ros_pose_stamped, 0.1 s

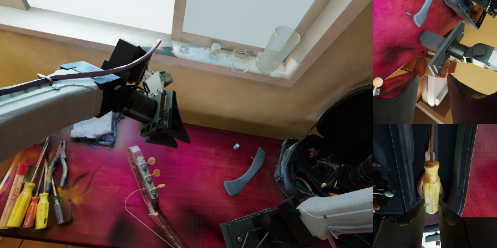R 44 -520 124, -23 -14 -96, -57 82 2, 16. L 241 -99 243, -24 -78 -59, -19 -55 81, 39. Camera 57 5 686, 43 -26 -87, -28 -95 15
right_pose: {position: {x: 0.0443, y: -0.5196, z: 0.1239}, orientation: {x: 0.299, y: -0.945, z: 0.033, w: 0.132}}
right_gripper: {position: 0.0163}
left_pose: {position: {x: 0.2408, y: -0.0988, z: 0.2433}, orientation: {x: 0.879, y: -0.138, z: -0.063, w: 0.451}}
left_gripper: {position: 0.0388}

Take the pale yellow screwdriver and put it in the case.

right_pose: {position: {x: 0.0301, y: -0.5166, z: 0.0909}, orientation: {x: 0.266, y: -0.950, z: 0.018, w: 0.164}}
right_gripper: {position: 0.0000}
left_pose: {position: {x: 0.2411, y: -0.0990, z: 0.2434}, orientation: {x: 0.879, y: -0.139, z: -0.062, w: 0.452}}
left_gripper: {position: 0.0398}
